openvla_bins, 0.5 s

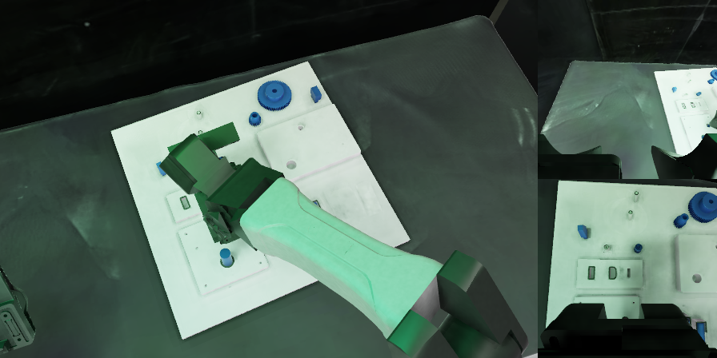R -51 75 761, -13 1 99, 92 -38 13, 9. L -304 144 534, -24 -38 90, 95 -29 13, 73. Camera 767, 0 -42 -91

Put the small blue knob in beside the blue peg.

125 124 128 131 124 130 0 128 128 128 128 128 128 252
